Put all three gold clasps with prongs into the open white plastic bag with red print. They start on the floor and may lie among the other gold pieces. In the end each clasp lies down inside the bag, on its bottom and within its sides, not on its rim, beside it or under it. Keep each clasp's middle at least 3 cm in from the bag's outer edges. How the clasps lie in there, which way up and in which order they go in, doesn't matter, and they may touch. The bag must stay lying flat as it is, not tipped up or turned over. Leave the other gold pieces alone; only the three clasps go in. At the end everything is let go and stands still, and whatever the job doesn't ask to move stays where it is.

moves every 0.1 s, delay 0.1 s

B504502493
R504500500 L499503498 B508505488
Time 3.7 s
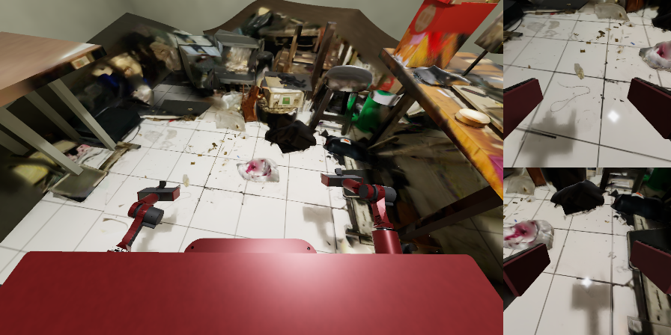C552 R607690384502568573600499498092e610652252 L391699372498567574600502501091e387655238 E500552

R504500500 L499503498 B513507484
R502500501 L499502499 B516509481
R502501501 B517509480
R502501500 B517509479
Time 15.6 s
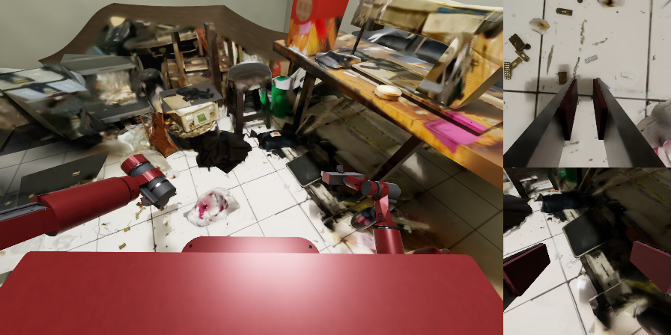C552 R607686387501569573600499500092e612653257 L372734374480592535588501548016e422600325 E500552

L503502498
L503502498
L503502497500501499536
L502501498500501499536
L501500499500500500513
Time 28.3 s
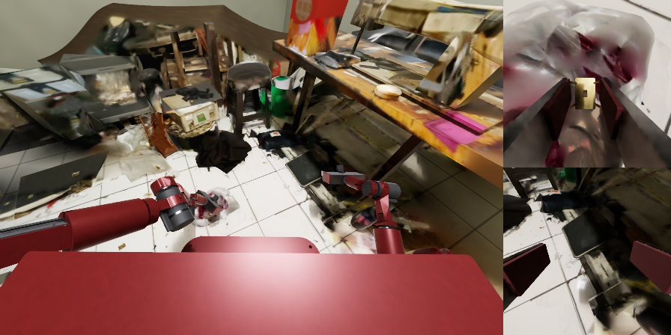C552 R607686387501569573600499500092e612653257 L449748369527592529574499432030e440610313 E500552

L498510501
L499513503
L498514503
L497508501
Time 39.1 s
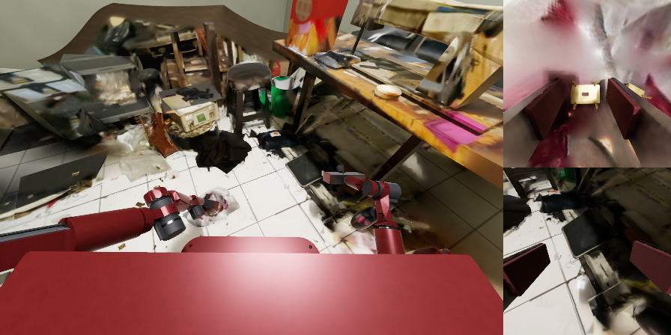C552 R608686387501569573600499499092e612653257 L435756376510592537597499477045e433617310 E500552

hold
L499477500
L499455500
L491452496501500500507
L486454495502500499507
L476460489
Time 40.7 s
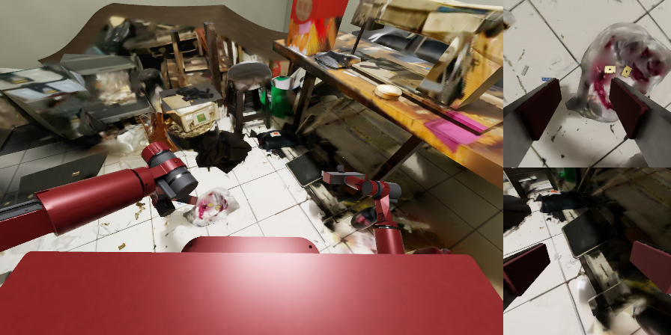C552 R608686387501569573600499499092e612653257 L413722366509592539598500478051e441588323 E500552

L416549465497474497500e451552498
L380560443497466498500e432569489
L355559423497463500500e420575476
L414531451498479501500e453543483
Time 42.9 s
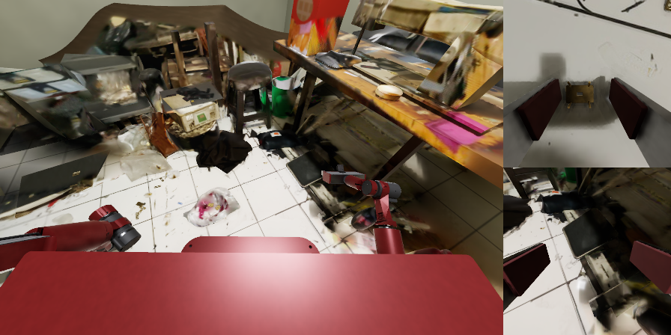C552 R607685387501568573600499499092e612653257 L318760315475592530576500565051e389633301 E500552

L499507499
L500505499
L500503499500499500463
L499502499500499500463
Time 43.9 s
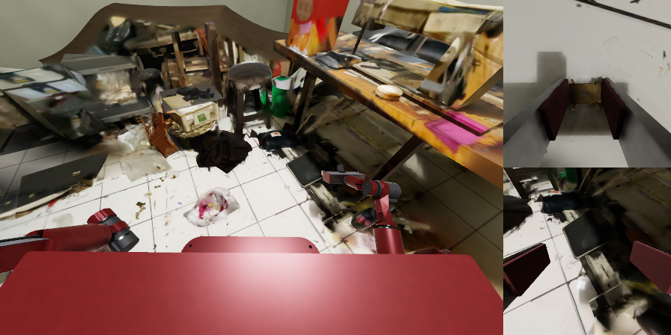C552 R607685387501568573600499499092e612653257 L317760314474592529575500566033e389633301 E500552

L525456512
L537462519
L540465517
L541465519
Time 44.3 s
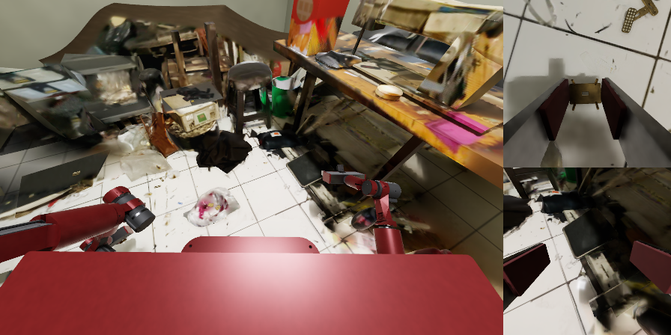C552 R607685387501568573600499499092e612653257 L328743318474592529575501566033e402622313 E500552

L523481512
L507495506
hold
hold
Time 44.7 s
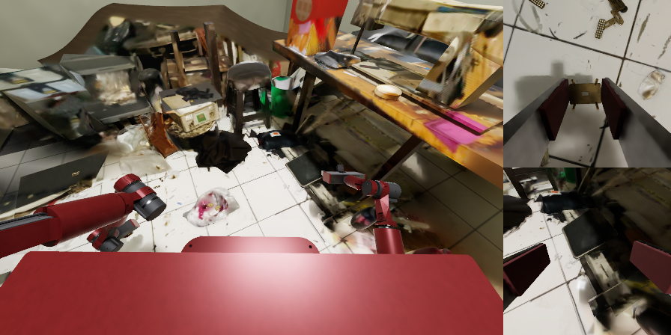C552 R607685387501568573600499499092e612653257 L337736323475592530575500566033e411614318 E500552

hold
L510502508499506500490e506500500
L540508530498520499490e523499498
L579513553496537497490e542498494
L615513566496550497490e558495490
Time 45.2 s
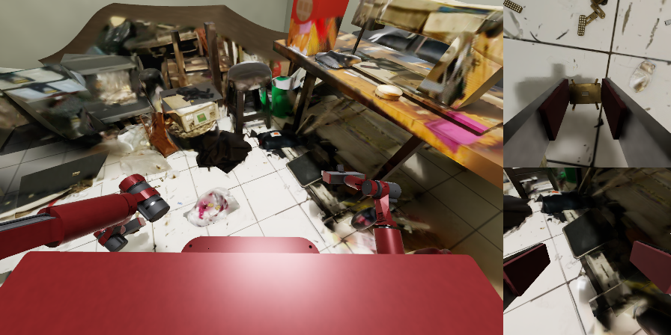C552 R607685387501568573600499500092e612653257 L349738331481593532588501548033e418614317 E500552

L641508566499557498490e565490485
L654500556501557498490e565486482
L650491543503553498490e560484480
L621487527505542498490e545485483
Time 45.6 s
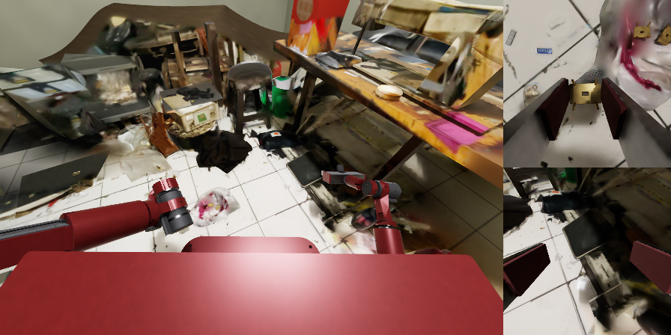C552 R607685387501568573600499499092e612653257 L409740357513593534594499467033e443610312 E500552

L577490512503526499490e528490488
L529496504501509500490e511496495
L505500500
hold
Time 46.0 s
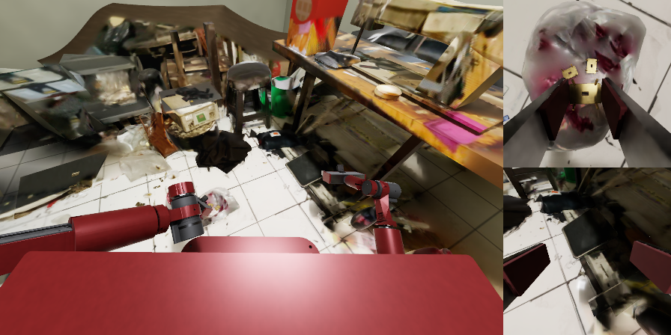C552 R607685387501568573600499499092e612653257 L437736362525592531579500438033e454606307 E500552

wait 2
L500506500
L500512500
L499514500
L499508500e487496511
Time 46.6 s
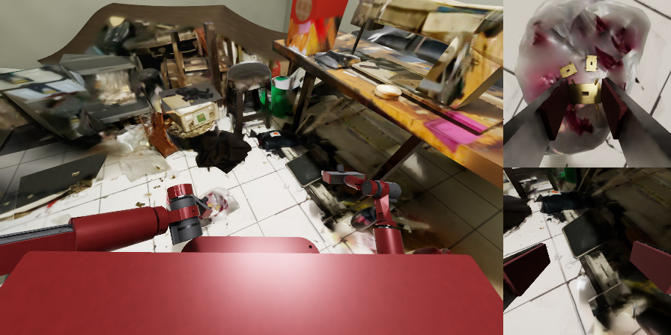C552 R607685387501568573600499499092e612653257 L437739362524592531579500438033e453608307 E500552

L499508499e485494514
L500510502
L499513502
L499508500
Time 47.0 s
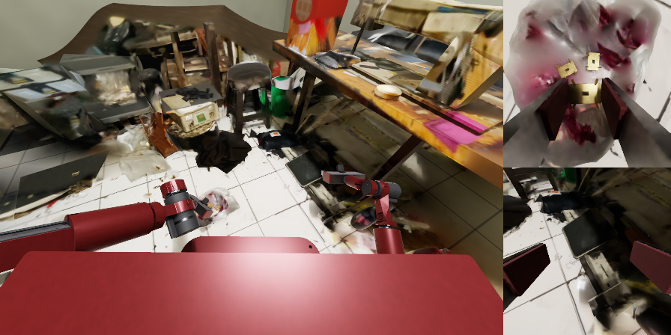C552 R607685387501568573600499499092e612653257 L437744362524592531579500438033e447608310 E500552

L499508499e488501506
L500512500e484504506
L499514500
L499509500
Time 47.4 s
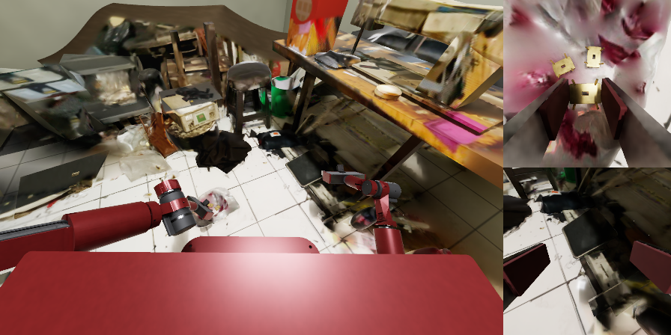C552 R607685387501568573600499499092e612653257 L437748362524592531579500439033e443611311 E500552

L499508499
L500512499
L499514499
L499510500e488507500
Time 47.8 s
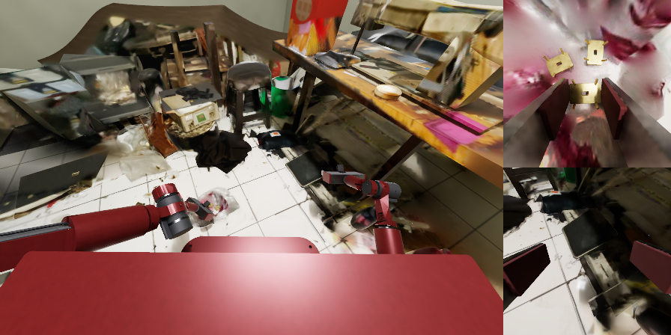C552 R607685387501568573600499499092e612653257 L437752362524592531579500438033e440614310 E500552

L498508499e489505501
L499504499500500500514
L500501500500500500512
hold
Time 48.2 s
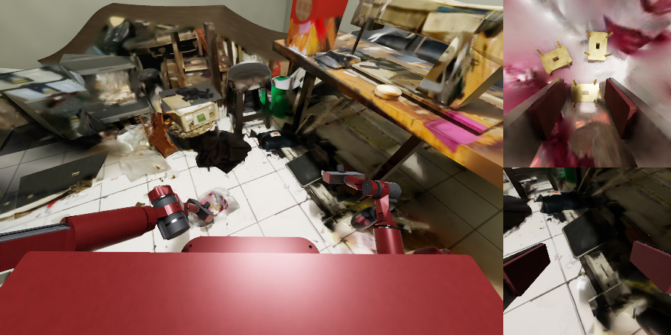C552 R607685387501568573600499499092e612653257 L436756362524592531579500438043e437616310 E500552

hold
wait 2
L500481500
L500461500
L499455497500500500507
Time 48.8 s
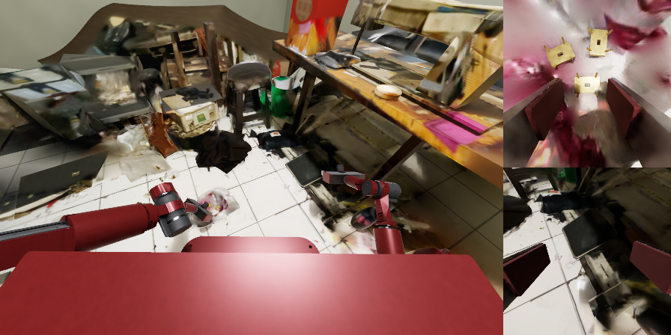C552 R607685387501568573600499500092e612653257 L435751361523592530579500439045e440612311 E500552

L502453496501501499507
L497457487
L498458483
L496460481
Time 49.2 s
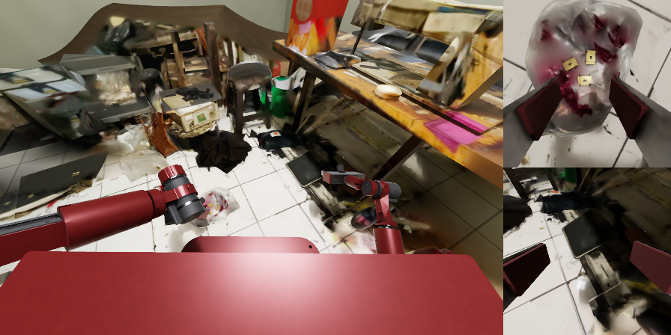C552 R607685387501568573600499499092e612653257 L434734358524592531578500438051e450598314 E500552

L495460481
L497477489
L500494498
hold
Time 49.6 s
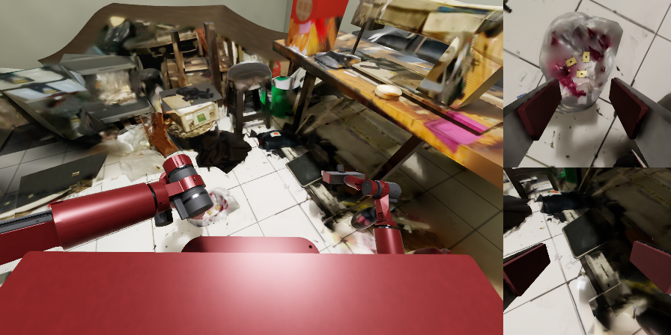C552 R607685387501568573600499499092e612653257 L433719351524592531578500438051e458587314 E500552

hold
hold
hold
hold
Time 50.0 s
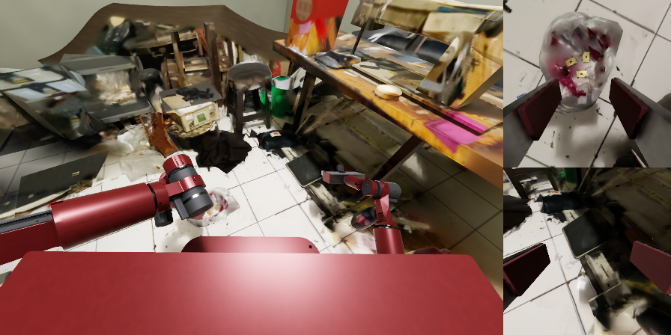C552 R607685387501568573600499499092e612653257 L433719351524592531578500438051e458587314 E500552

hold
hold
hold
hold
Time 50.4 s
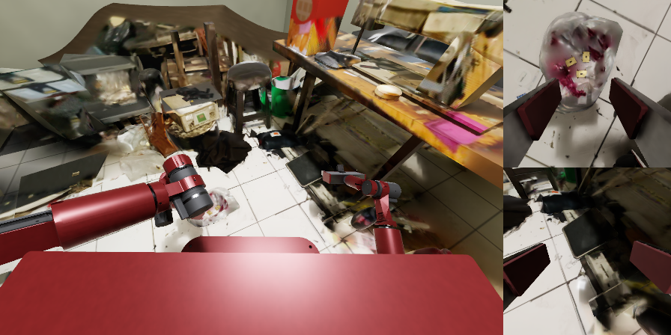C552 R607685387501568573600499499092e612653257 L433719351524592531578500438051e458587314 E500552

hold
hold
hold
hold
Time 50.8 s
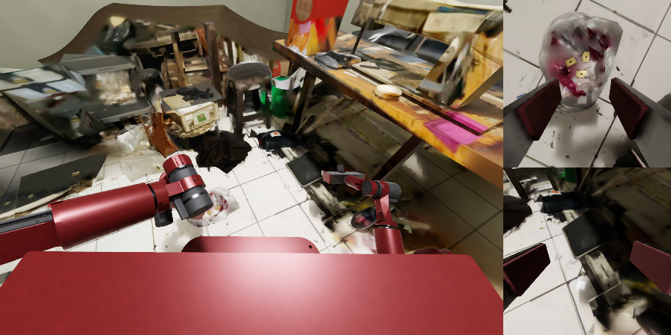C552 R607685387501568573600499499092e612653257 L433719351524592531578500438051e458587314 E500552

done
